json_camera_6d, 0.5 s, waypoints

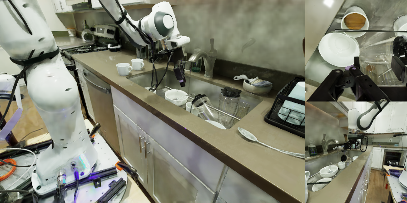R 149 -90 717, 34 88 34, 26 -43 86, 55. Camera 352, -1 -87 -49
{"arm": {"position": [0.149, -0.090, 0.717], "rotation": [-0.902, 0.204, 0.380, 0.265, -0.433, 0.862], "gripper": 0.055}}

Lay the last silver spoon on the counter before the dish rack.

{"arm": {"position": [0.176, -0.124, 0.916], "rotation": [-0.867, 0.296, 0.400, 0.241, -0.454, 0.858], "gripper": 0.055}}
